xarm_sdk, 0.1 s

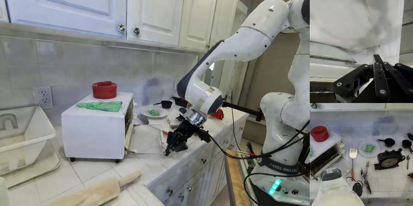R 432 109 24, 46 45 -77, -68 73 1, 0. Camera 327 658 424, 29 -91 -30, -94 -33 7
arm.set_servo_cartesian([432.3, 108.8, 23.9, 179.1, 39.9, -137.5])
arm.set_gripper_position(2)

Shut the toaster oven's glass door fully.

arm.set_servo_cartesian([433.6, 105.1, 21.1, 179.9, 39.1, -137.1])
arm.set_gripper_position(0)
